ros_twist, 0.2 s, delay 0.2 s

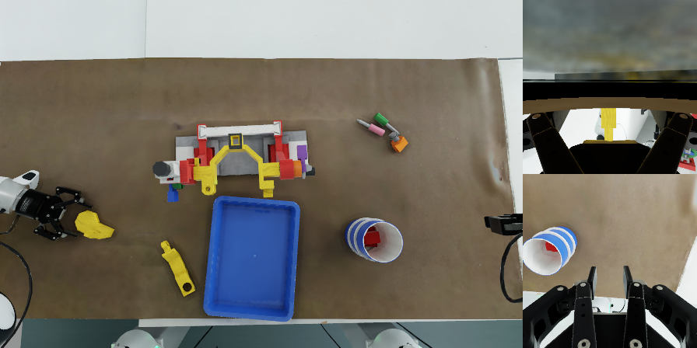R 430 -455 308, -1 0 -100, 9 -100 0, 36. L 422 524 14, -38 -85 -38, 91 -41 0, 86. Camera 459 2 858, 12 0 -99, -1 -100 0

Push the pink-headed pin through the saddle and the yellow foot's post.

right_twist: {linear: {x: 0.000, y: 0.000, z: 0.000}, angular: {x: 0.00, y: 0.00, z: 0.00}}
right_gripper: {position: 0.036}
left_twist: {linear: {x: 0.000, y: 0.000, z: 0.000}, angular: {x: 0.00, y: 0.00, z: 0.00}}
left_gripper: {position: 0.024}
